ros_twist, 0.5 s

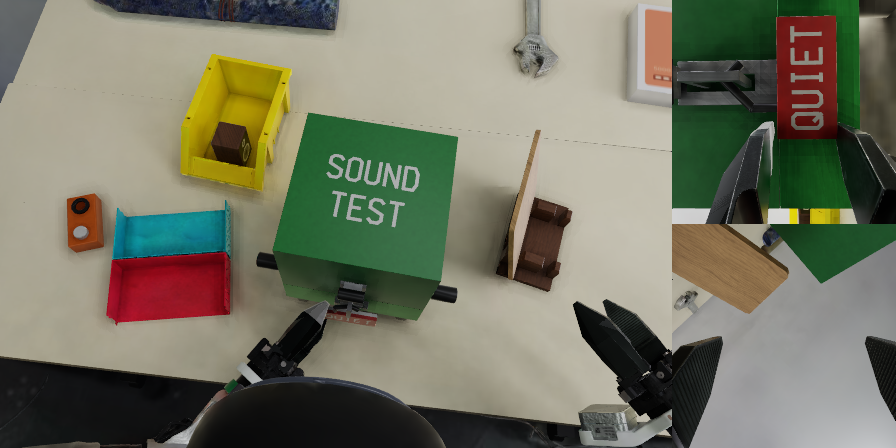R 235 -249 177, 81 56 -18, -29 65 70, 78. L 226 29 68, 82 -57 0, 1 0 -100, 31. Camera 81 -3 683, 40 4 -92, 11 -99 0

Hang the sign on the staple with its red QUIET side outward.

right_twist: {linear: {x: 0.000, y: 0.000, z: 0.000}, angular: {x: 0.00, y: 0.00, z: 0.00}}
right_gripper: {position: 0.079}
left_twist: {linear: {x: -0.001, y: 0.002, z: -0.001}, angular: {x: 0.00, y: 0.02, z: 0.00}}
left_gripper: {position: 0.046}
